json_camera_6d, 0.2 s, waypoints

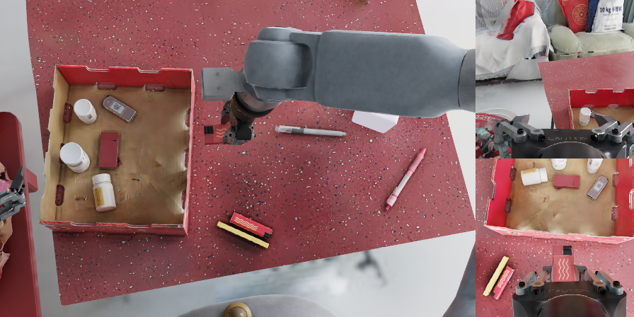R -22 -46 1188, -26 26 93, -6 -96 26, 34. L -385 9 1068, 5 -66 75, 100 6 -2, 101. Camera 1279, 0 -24 -97
{"right": {"position": [-0.022, -0.046, 1.188], "rotation": [-0.962, -0.007, -0.271, -0.065, -0.965, 0.256], "gripper": 0.034}, "left": {"position": [-0.385, 0.009, 1.068], "rotation": [0.033, -0.747, -0.663, 0.998, 0.061, -0.018], "gripper": 0.101}}

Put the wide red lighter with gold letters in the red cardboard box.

{"right": {"position": [-0.085, -0.076, 1.196], "rotation": [-0.967, -0.042, -0.250, -0.021, -0.970, 0.243], "gripper": 0.020}, "left": {"position": [-0.385, 0.009, 1.068], "rotation": [0.033, -0.747, -0.663, 0.998, 0.061, -0.018], "gripper": 0.101}}
